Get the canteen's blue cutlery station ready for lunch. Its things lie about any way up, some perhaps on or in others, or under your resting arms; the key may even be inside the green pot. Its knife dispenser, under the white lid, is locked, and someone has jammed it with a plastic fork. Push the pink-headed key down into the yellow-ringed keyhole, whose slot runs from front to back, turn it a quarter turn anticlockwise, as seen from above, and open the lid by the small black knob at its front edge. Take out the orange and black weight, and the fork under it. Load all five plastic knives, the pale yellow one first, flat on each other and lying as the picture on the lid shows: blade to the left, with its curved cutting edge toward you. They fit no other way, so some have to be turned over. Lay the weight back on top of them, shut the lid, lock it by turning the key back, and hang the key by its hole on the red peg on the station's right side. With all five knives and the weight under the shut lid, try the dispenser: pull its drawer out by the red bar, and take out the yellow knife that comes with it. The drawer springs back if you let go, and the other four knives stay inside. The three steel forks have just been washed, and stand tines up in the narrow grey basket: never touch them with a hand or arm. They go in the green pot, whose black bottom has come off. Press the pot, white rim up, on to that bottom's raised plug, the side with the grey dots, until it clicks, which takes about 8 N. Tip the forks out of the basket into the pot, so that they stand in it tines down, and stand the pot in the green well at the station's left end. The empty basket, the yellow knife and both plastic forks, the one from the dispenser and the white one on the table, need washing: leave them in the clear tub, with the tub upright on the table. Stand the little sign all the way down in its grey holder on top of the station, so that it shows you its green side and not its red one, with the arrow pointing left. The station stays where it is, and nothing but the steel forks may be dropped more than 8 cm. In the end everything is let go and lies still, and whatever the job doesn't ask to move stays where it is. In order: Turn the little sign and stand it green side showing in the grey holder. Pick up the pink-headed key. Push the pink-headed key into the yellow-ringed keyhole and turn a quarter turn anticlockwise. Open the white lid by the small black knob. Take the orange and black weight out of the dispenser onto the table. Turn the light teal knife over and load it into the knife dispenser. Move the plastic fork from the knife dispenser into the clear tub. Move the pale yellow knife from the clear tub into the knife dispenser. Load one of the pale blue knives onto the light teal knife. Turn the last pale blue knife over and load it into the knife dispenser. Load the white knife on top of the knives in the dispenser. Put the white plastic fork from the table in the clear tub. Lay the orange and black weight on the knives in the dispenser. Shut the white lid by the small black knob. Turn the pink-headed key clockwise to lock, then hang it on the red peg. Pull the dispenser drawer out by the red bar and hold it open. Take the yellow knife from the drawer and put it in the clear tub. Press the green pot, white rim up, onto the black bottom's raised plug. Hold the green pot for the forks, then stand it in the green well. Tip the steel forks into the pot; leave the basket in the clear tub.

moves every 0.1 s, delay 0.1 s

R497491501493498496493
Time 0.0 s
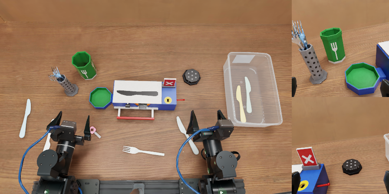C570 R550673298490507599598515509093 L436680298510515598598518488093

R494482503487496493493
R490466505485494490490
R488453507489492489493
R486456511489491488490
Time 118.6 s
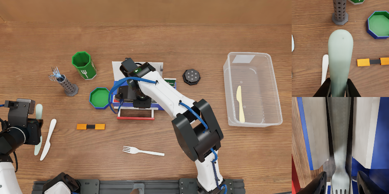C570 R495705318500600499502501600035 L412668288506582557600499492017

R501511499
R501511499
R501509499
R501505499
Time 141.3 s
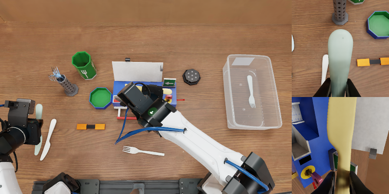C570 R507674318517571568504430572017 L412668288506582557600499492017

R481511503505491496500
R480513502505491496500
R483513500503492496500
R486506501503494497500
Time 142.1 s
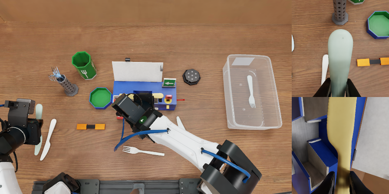C570 R500688318514568572490429570017 L412668288506582557600499492017

R489498501503498501500
R490497501503498501500
R489497501503498501500
R490495501503498501500
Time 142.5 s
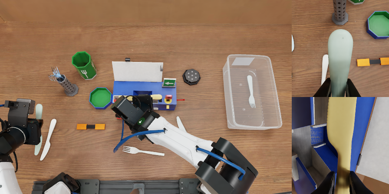C570 R499691318514568572489429569017 L412668288506582557600499492017

R491493501503499501500
R492490501503499502500
R492489502503499502500
R492489502503499502500
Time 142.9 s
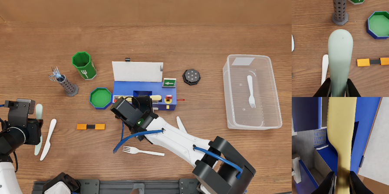C570 R498692317515568572488429569017 L412668288506582557600499492017

R492489502503499502500
R492489502503499503500
R494490503502499503500
R495491503502500503500
R496491503
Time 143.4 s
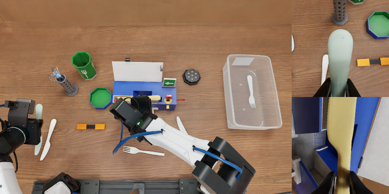C570 R498692317514567573487428568017 L412668288506582557600499492017

R496491503
R496492503
R497493502
R498495501
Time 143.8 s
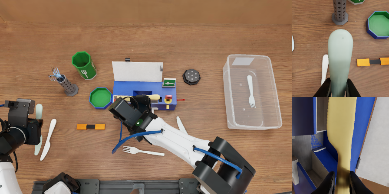C570 R497691318513567573488428568017 L412668288506582557600499492017

R499496500
R500497500
R500497500
hold
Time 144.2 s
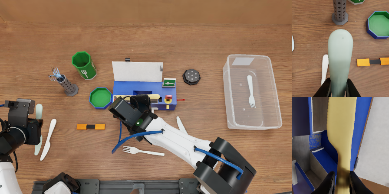C570 R497690318513566574489427567017 L412668288506582557600499492017

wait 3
R500500499500501499500
R500500498501503498500
R500500498501503498500
R502503499501503498500
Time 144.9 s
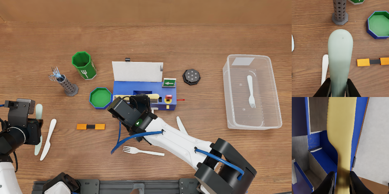C570 R496689317513566574489426567017 L412668288506582557600499492017

R502511500500502497500
R500519499499501497500
R499524499499501497500
R500531498498501496500
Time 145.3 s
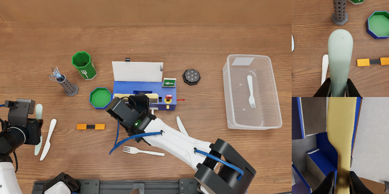C570 R495688318512564576492424565017 L412668288506582557600499492017

R502535497497501494500
R504537495496501493500
R506537494496500493500
R507535494496500494500
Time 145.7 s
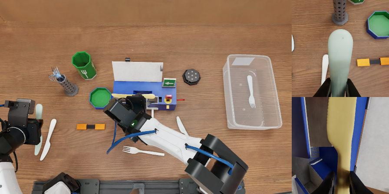C570 R492692319512563577493424564017 L412668288506582557600499492017

R510531493494501493500
R511530493491501493500
R510528493484501496500
R508527495478500498500
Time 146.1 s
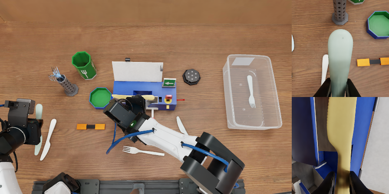C570 R492694318513565575494425566017 L412668288506582557600499492017

R505528496473500500500
R503529496471500502500
R501530495471500504500
R499529495470500505500
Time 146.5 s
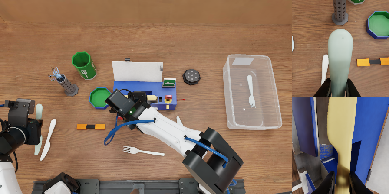C570 R494695319513580559495441581017 L412668288506582557600499492017

R499529494470500505500
R499529494470500505500
R499529494470500505500
R499528494470499505500
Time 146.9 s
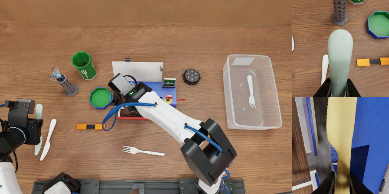C570 R494696319509593536500464593017 L412668288506582557600499492017

R499528494470499505500
R499529494470500505500
R500534494477499504500
R500538493484499503500
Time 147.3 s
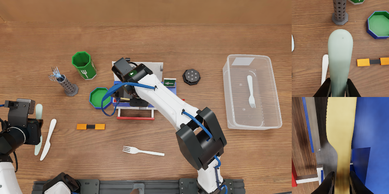C570 R494695320506599515502485599017 L412668288506582557600499492017

R500541491487498501500
R501543491488498500500
R501546490488498500500
R501549490488498499500
R501551489488498499500
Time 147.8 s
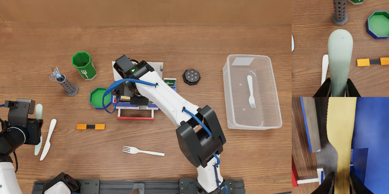C570 R493695320503599512503488599017 L412668288506582557600499492017

R503551488487498499500
R504551487486498498500
R504551486486498498500
R504551487486498498500
R504551486486498498500
R504551487486498498500
R504551487486498498500
R504551486486498498500
R504551487486498498500
R504551487486498498500
R504551486486498498500
R504551486486498498500
R504551486486498498500
R500500500500500500500
hold
R500502501
R500502501
hold
R500501500
R500500500
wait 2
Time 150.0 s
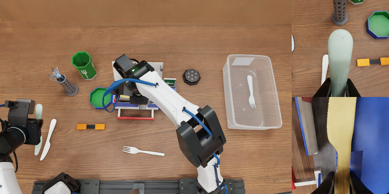C570 R493695321502599513504487599017 L412668288506582557600499492017

R501502499
R501502498
R501502498
R501502499
R501502499
R502502499
R501501499
R501501499
R501501499
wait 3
R500491499501500499500
R501480499502500499500
R501477501510499498500
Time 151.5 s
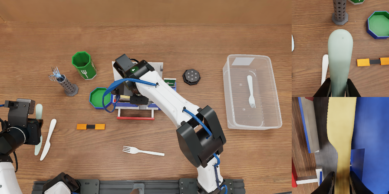C570 R493694320503599511504488599017 L412668288506582557600499492017

R501479503517498497500
R504483499522498495500
R511490494523498491500
R515495494523499489500
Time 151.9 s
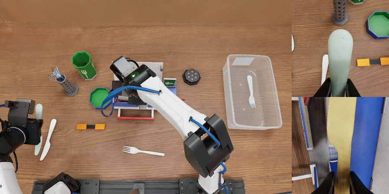C570 R492688321502596528501472596017 L412668288506582557600499492017

R517496496524500488500
R517496497525501488500
R518495497526501488500
R518496496525501488500
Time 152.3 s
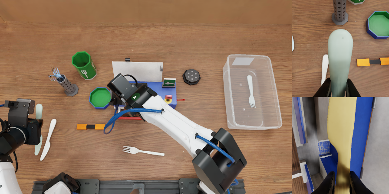C570 R493687320507585552497448585017 L412668288506582557600499492017

R518497496524501488500
R515500496518501489500
R513504496511501490500
R509505497507501492500
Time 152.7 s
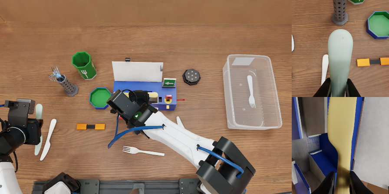C570 R495687319511571569493431572017 L412668288506582557600499492017

R506507497506500494500
R505510496505500495500
R506510495503500494500
R506508496502500495500
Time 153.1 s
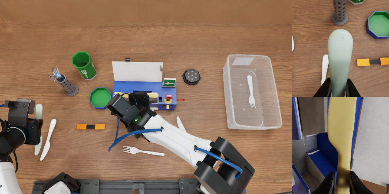C570 R495688319513567573492427568017 L412668288506582557600499492017

R505507497502500495500
R505508497501500495500
R506508496501500495500
R505508496500499495500
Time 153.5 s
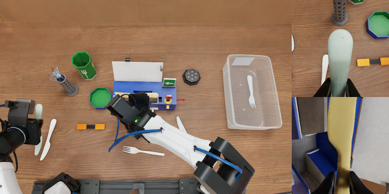C570 R495688319513566574492426567017 L412668288506582557600499492017

R504507497500499496500
R502504499
R501503499
R501502500
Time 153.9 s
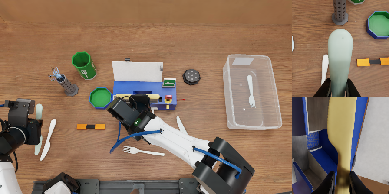C570 R497689318515565574489426567017 L412668288506582557600499492017

R500502500
hold
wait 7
R502501498501500500500
R503501495
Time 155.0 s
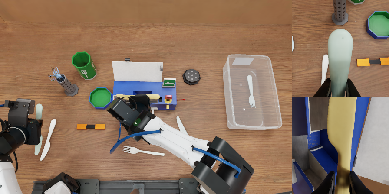C570 R497690318515565574489426567017 L412668288506582557600499492017

R503500495
R501496498
R498499500
R497505500
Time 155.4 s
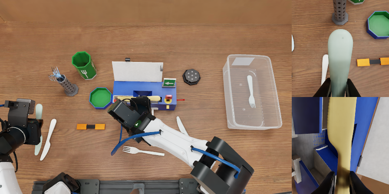C570 R497692317516565574488427567017 L412668288506582557600499492017

R497510500
R497515499
R497516499
R496515499
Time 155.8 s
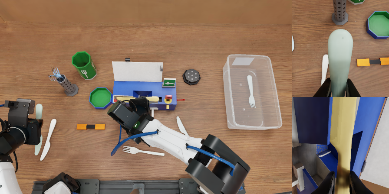C570 R496695317515565575488426566017 L412668288506582557600499492017

R497513499
R498511499
R500508499499502501500
R500505499497502501500
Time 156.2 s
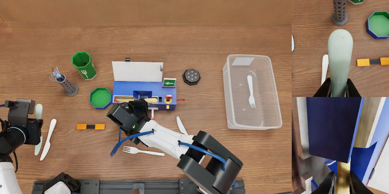C570 R495700317515565575487426566017 L412668288506582557600499492017

R499503500490502503500
R499504501483503505500
R496504501478503508500
R496504501476504510500
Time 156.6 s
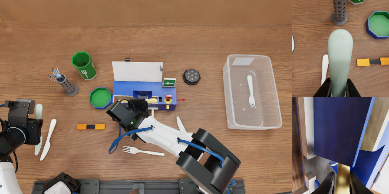C570 R495700317516572567487434574017 L412668288506582557600499492017

R495505500475504510500
R495506500475504510500
R495506500475504510500
R495506500474504510500
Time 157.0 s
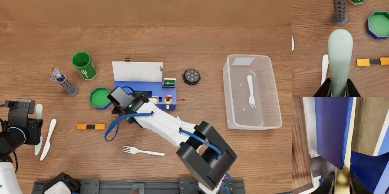C570 R495701317515587547492454588017 L412668288506582557600499492017

R495505500474503510500
R494504500475503510500
R494502500475503510500
R494501501475502510500
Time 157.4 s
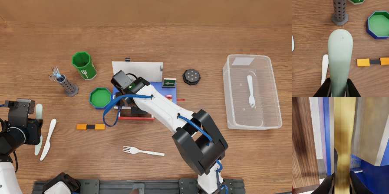C570 R495703317511597521498479598017 L412668288506582557600499492017

R494504501483501509500
R494506501491501507500
R494505500496500505500
R496504500497500503500
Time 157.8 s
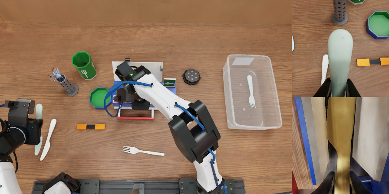C570 R495706317507600504501496600017 L412668288506582557600499492017

R496505500498500503500
R496507500498500503500
R497507498498500503500
R499506497497500502500
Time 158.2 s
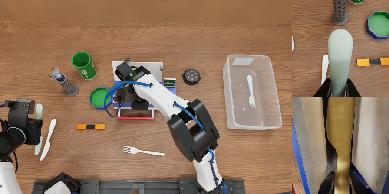C570 R494707318506600504501496600017 L412668288506582557600499492017

R499504497497501502500
R499502498497501502500
R499501498497501502500
R499501498498501502500
R499501498498501502500
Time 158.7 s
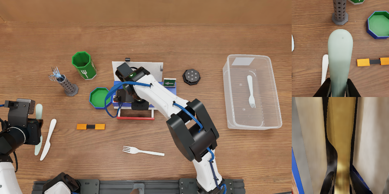C570 R494708318506600504501496600017 L412668288506582557600499492017

hold
hold
hold
hold
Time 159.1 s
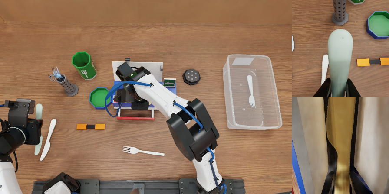C570 R494708318505600503501497600017 L412668288506582557600499492017

hold
hold
R500500499499500500514
R500500499499500500514
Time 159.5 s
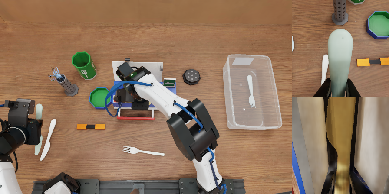C570 R494708318505600503501497600019 L412668288506582557600499492017

R499500499500500500509
R499500498
hold
hold
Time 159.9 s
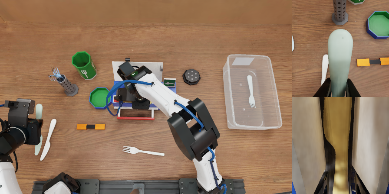C570 R494708318504600502502498600030 L412668288506582557600499492017

R499485499 L514503505501505503500
R499470499 L528505509503510507500
R496464504 L529507507503510507500
R495454509505501504500 L528509505502508508500
R496447508506502505500 L528511508502508510500
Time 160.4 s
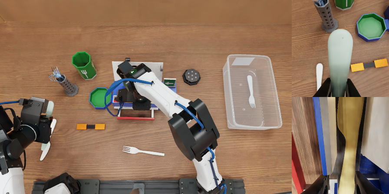C570 R496705315509600497502503600030 L421668291508579560598506479017

R496446510508502506500 L526511507502507509500
R501442510511505508500 L521511505502505509500
R508439507511509509500 L520510506502505510500
R513437504511511509500 L522510507503506511500
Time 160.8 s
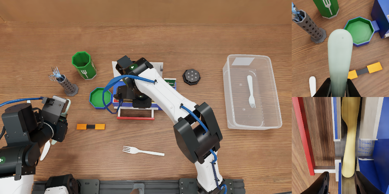C570 R497695314508600497503503600030 L432670294510578562593515466017

R510448506510510509500 L513508505502503509500
R512450506511511509500 L512508505502502509500
R516449502510512508500 L516508507503504510500
R521445499510514508500 L523510508503507510500
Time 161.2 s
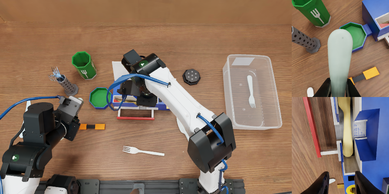C570 R501683313503600501513499599030 L440671297511575565588524458017

R515453502510511508500 L513510505502504508500
R517456501510512508500 L514511506502504509500
R522457497510514508500 L519510508503506511500
R526454495510516509500 L524510509504508511500
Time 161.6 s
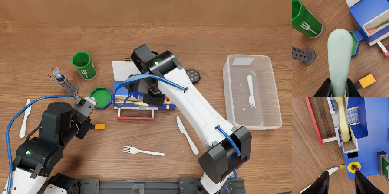C570 R507673311499600505524495597030 L448673300512574566581531450017

R531455491511518509500 L525512510504508513500
R534461489510519509500 L527512510504509514500
R531469489508517508500 L523511509504509513500
R532473488507518508500 L524510510505510514500
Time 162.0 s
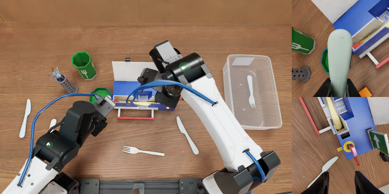C570 R517661309493599515541489591030 L459676303514572568571540442017

R534475487508519508500 L528509512507512515500
R529478488507517507500 L524510509505510514500
R530478488508517508500 L524509509506511515500
R532480487508518508500 L529506512507512514500
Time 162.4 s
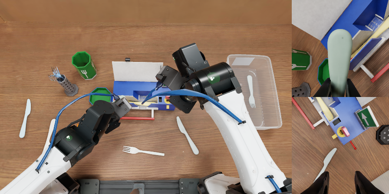C570 R526655305490597521557488581030 L469679307516570569559549436017

R529483489508516507500 L526504511506511513500
R529482489509517507500 L528502512507512513500
R531484488509518508500 L534495516509514512500
R527486490508516507500 L531494515509512511500
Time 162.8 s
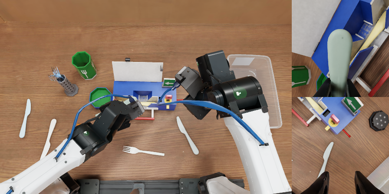C570 R537652301488595528571489569030 L479684309517570569545557431017

R527488490509516507500 L532497514508513512500
R530491489510517508500 L536497515509514513500
R527493490508515507500 L532496514508512512500
R528495488509515507500 L531498513508512512500
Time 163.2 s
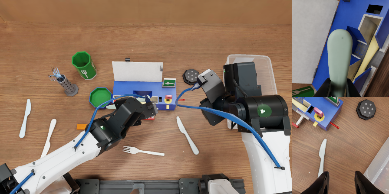C570 R547651298488593536584490554030 L489686313520568570528565429017

R531501488510517508500 L533500515509513512500
R524501489508513506500 L528498512508511510500
R521505489508512505500 L513505508505507508500
R523511491509512505500 L503508507505504504500
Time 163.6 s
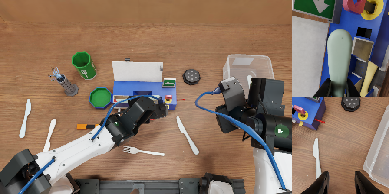C570 R557653294489590543593494536030 L498688317523567571514570430017

R525514490508512505500 L499511506504502503500
R519513491508509504500 L495516501501501505500
R514510494507506503500 L494516499499501506500
R511509495507505502500 L495509500500500504500
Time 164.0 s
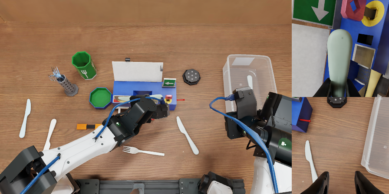C570 R565660291491587549598499520030 L500689318525564573512573432017

R509506497506504501500 L496506501500500503500
R507504497506503500500 L496506501500500503500
R506501498506502500500 L495507501500500503500
R506500498505502499500 L496506500
